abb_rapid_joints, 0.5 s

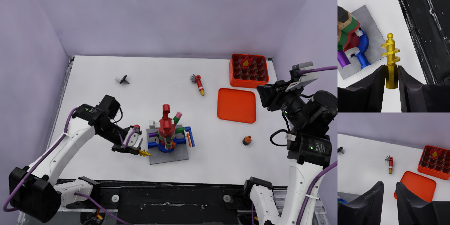R joints -17 46 68 -31 -35 0, 261 -282 402, 95 30 -12, 30 -95 -8, 17. L joints -23 70 58 -71 52 84, 141 125 179, -24 -75 -62, -94 33 -4, 17. Camera -166 15 965, 51 0 -86, 0 -100 0
T_ROB_R: MoveAbsJ [-17.4,45.8,68.4,-31.1,-34.6,0.3], vmax, fine, tool0;
T_ROB_R: g_MoveTo 16.8;
T_ROB_L: MoveAbsJ [-22.8,69.5,58.2,-71.3,51.8,83.8], vmax, fine, tool0;
T_ROB_L: g_MoveTo 16.8;

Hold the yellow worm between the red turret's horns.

T_ROB_R: g_MoveTo 17.2;
T_ROB_L: MoveAbsJ [-28.6,87.1,97.0,-87.6,35.4,63.9], vmax, fine, tool0;
T_ROB_L: g_MoveTo 0.0;
